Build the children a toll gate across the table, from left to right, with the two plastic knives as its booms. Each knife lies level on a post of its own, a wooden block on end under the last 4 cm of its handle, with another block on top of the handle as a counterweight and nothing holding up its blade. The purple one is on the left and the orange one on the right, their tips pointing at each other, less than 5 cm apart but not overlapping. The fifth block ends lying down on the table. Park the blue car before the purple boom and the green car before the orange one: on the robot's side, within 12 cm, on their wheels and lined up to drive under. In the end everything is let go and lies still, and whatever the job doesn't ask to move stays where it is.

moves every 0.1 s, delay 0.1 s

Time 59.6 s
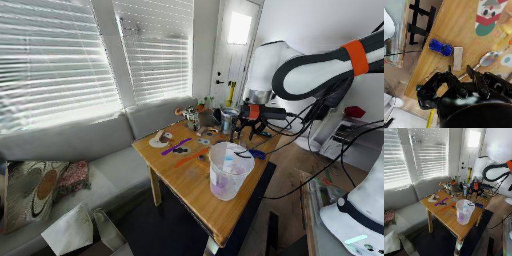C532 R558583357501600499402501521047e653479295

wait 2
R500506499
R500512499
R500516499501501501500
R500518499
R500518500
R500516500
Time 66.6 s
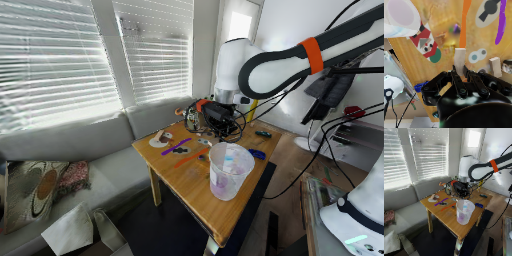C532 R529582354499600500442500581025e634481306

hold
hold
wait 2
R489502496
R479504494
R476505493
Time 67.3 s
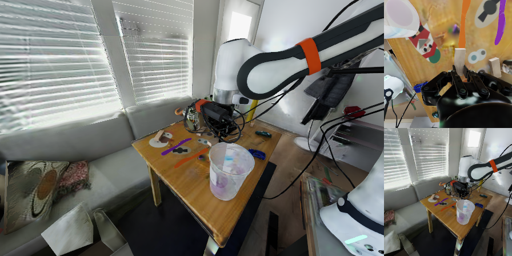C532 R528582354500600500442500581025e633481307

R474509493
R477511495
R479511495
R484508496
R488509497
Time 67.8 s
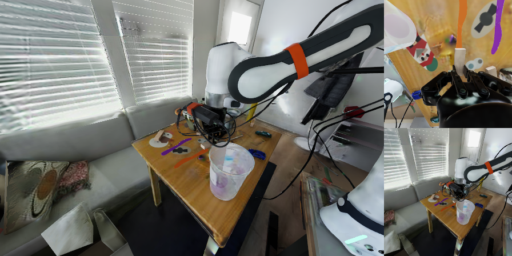C532 R521585352500600500442500581025e628483311

R492509497
R494510497
R495509497
R495509498
R495510498
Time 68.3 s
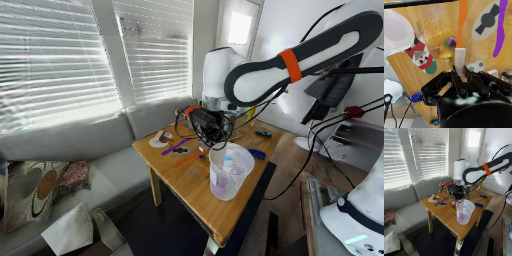C532 R520587352501600499442502582025e626484312

R496509498
R496508497
R497506497
R497505497
R498504497
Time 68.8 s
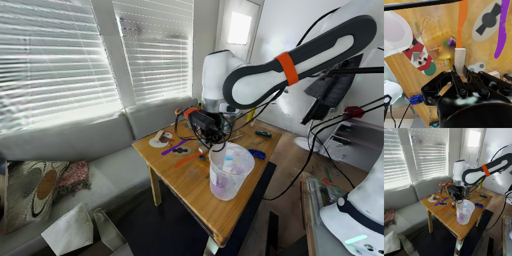C532 R520589352501600499442502582025e625484313

R498504497
R499504498
R501503499
R502501501
R502499502
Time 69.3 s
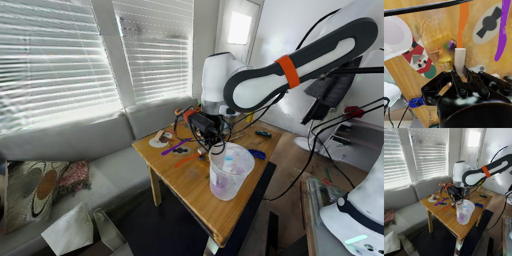C532 R518590351500600499442500581025e625484313

R503499501
R503499501
R503499500
R502499500
hold
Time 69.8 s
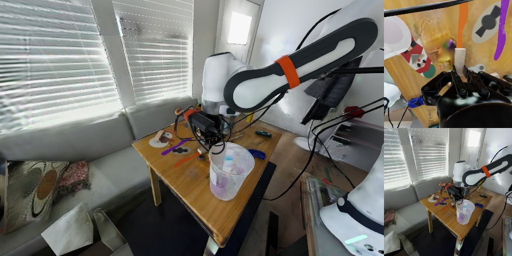C532 R519590351500600500442500582025e625484313

hold
hold
hold
R500499499500499500517
R500499499500499500517
R500499499500499500517
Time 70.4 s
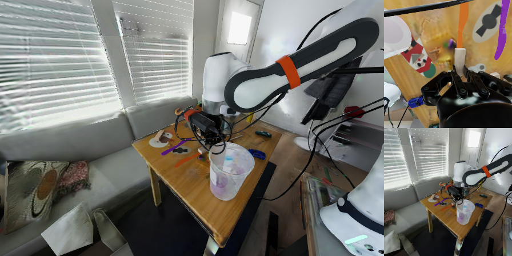C532 R519590351500600500442500582028e626484312

R500499500500499500510
hold
hold
hold
hold
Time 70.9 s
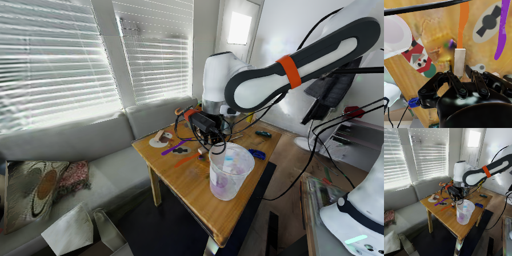C532 R519590351500600500442500581042e626484312

hold
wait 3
R500490500
R500480501
R497475507504496496500
R493473513508491492500
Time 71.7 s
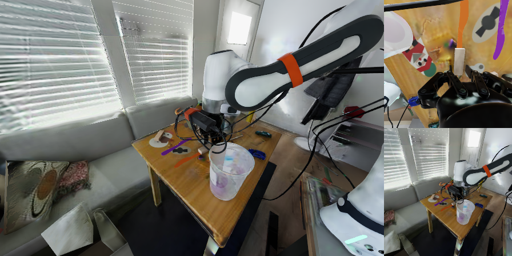C532 R519588352500600501441499581042e626484312

R487479520512487489500
R482486522513485488500
R477495524513484487500
R475501525513484486500
R474504527513484486500
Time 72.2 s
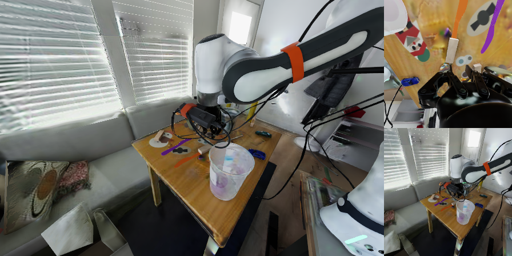C532 R518579359510598520427494569042e623485312

R473505527513484486500
R477505519508489490500
R479506518508490491500
R481506518507490491500
R483506518508490491500
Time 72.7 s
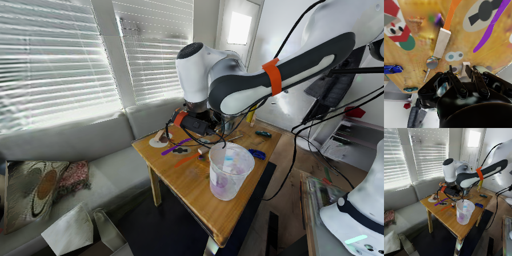C532 R513580367518591537416495554042e614489316

R485505512505493493500
R487507510505495494500
R488507509504495495500
R488507509505495494500
R488508509505494494500
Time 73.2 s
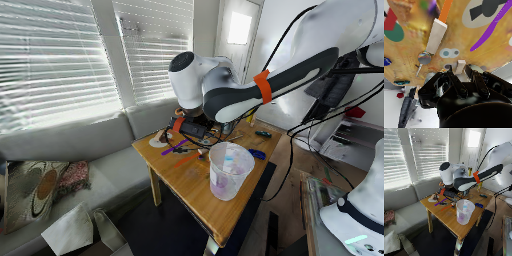C532 R511581371521586546411497545042e610492317

R488509509505494494500
R489509508504495495500
R490507506503497496500
R491505504501499497500
R492503503
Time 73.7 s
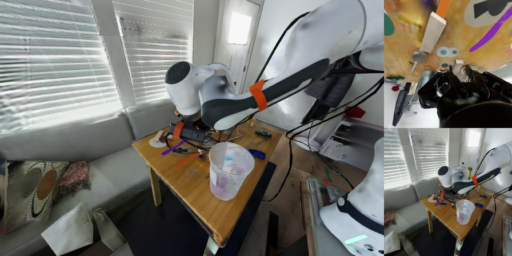C532 R509583373522583552408499540042e608494317

R492503502
R493503502
R493503501
R494504501
R495503501
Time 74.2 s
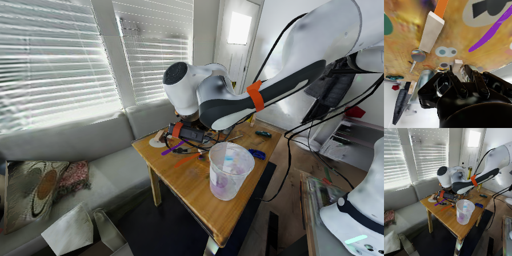C532 R508583374523582552408500539042e607494318

R497502501
hold
hold
R501498500
R502498500
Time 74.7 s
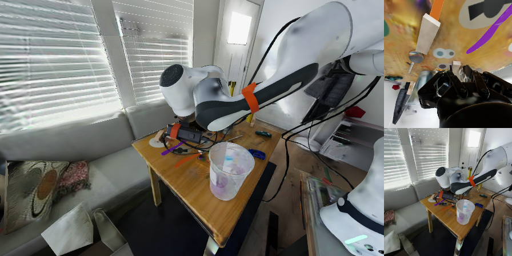C532 R507584374523582552408501540042e605496318

R502499499
R502499499
R502499499
R502499499
R502499499
R502499500
R505504504
R507508508
R508510509
R508512510
R506512509
R504512509
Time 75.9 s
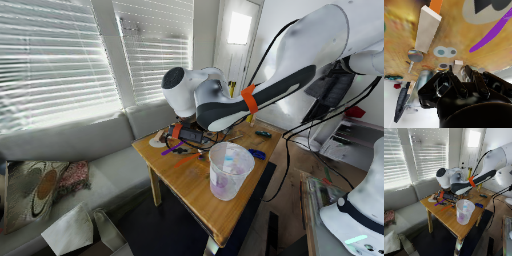C532 R509586376525582552409502541042e605496319

R503511508500498502500
R503510508500498503500
R503510507500499503500
R504510507
R503508505
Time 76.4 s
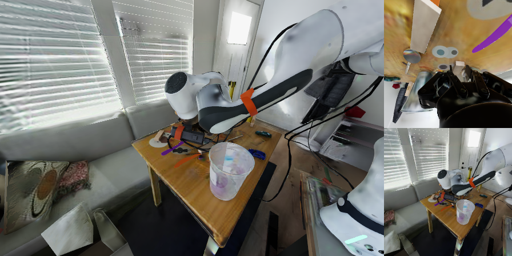C532 R510589379525581553408502540042e605496319

R502506504
R501504502
R500503501
R501502501
hold
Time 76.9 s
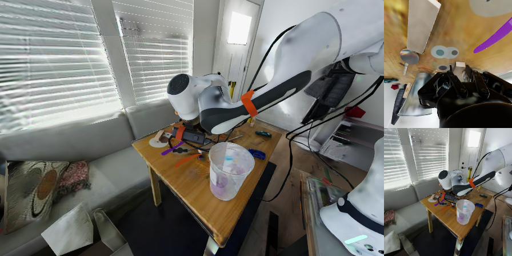C532 R511590380524582553408501539042e605496320

hold
hold
R499500498
R499500498
hold
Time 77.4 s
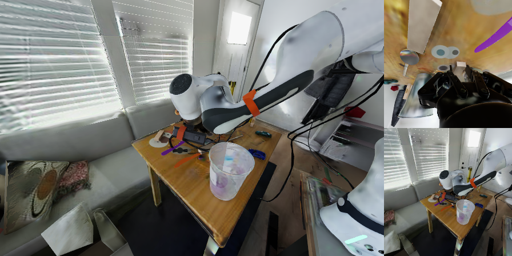C532 R511590380523582553408500540042e606495320

hold
hold
hold
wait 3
R499501500500500499460
R499501500500500499460
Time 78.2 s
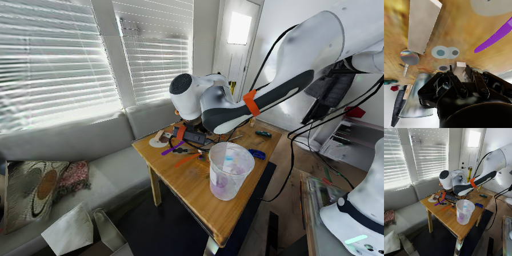C532 R511590380523582553408500540040e607495320

R499501500500500499463
R500501500500500499472
R500501501500500499475
R500501501500500499475
R500501501500500499475
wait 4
R500493495
R501485491
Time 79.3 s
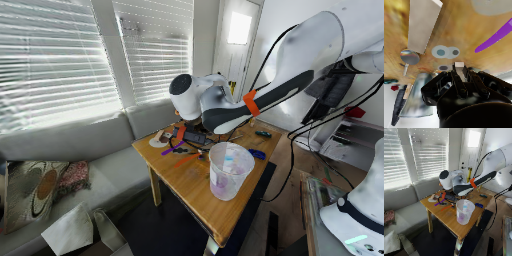C532 R511590380523582553408500540025e607495320

R502478485494496499490
R503472482489493498490
R508470479483489496490
R512471479480488495490
R514474479478486495490
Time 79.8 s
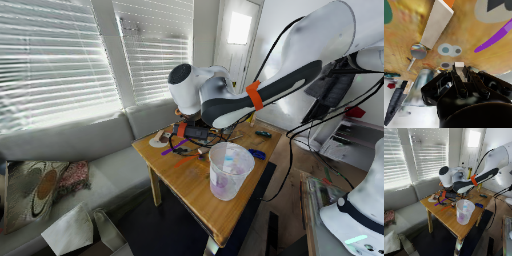C532 R512585376523585547406508532025e608494319

R515477479477486495490
R515479478476486495490
R515481478476486495490
R515481477476485495490
R515482477476485496490
